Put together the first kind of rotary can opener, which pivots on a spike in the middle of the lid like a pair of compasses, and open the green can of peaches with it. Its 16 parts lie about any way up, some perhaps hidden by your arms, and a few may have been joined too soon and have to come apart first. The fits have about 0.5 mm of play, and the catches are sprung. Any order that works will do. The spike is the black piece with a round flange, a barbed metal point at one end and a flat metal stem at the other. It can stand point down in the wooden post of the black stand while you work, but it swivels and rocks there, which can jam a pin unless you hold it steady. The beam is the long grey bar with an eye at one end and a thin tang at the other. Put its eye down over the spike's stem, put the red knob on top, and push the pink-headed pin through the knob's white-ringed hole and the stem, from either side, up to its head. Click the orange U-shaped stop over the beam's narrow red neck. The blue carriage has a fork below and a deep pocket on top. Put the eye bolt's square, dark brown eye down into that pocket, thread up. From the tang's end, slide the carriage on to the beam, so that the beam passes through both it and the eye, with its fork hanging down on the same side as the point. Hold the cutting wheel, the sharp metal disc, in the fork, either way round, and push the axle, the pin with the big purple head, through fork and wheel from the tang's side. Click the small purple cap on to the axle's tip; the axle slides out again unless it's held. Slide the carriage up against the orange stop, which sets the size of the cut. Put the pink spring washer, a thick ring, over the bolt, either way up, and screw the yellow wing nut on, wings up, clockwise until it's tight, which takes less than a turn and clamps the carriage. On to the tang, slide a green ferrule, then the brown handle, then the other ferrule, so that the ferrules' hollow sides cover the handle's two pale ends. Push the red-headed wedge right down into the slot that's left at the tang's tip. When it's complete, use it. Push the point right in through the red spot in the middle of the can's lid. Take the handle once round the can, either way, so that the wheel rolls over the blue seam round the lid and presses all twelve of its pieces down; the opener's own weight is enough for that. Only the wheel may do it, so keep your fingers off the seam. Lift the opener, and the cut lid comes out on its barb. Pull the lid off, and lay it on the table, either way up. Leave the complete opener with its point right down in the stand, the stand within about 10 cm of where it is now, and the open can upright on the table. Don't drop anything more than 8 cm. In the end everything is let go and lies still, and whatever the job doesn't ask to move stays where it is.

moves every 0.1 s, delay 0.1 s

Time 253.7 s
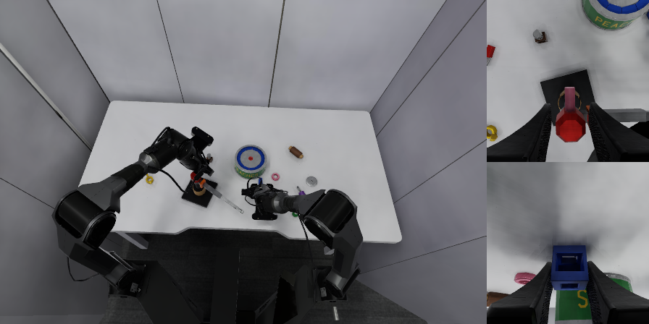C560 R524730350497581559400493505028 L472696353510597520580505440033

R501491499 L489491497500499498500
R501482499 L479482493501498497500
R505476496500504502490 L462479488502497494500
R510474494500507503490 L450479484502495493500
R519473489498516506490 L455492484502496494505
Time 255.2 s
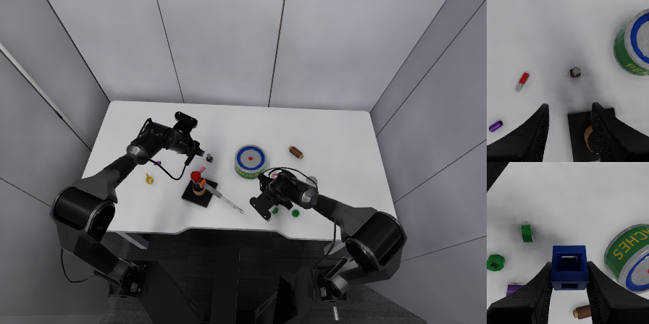C560 R528711336497594534436472571028 L465694372518591537588502452037

R468474482482518526490 L526558523507498496500
R462469484483516528490 L512552512505498497500
R458465486483514529490 L501545503503498498500
R455461488484512530490 L497525500
R453458489485511531490 L497510501
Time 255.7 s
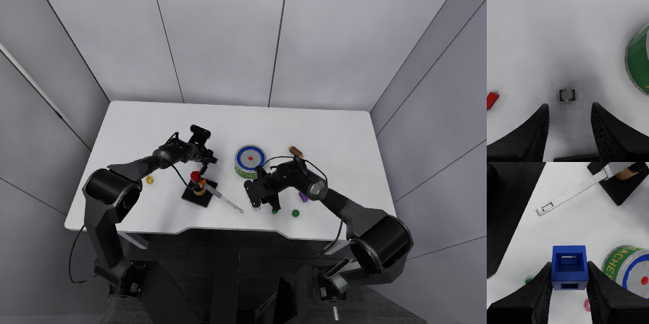C560 R512698331465593515470474592028 L474719380520588543589501455037

R456459490487508529490 L498501502
R460461491488507527490 L498500502
R468469491491504521490 L497500501
R475476492493503516490 L497500501
R485485493496501510490 L497500501
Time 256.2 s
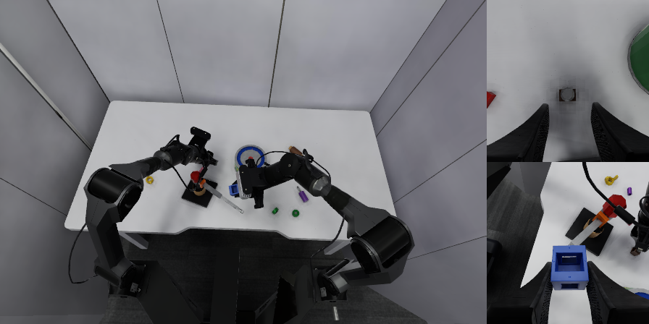C560 R497685329438578508489481598028 L475720380521588543589501455037

R492490495498500506490 L497500501
R496494496 L497500501
R497496496 L497500501
R498497496
R498497496
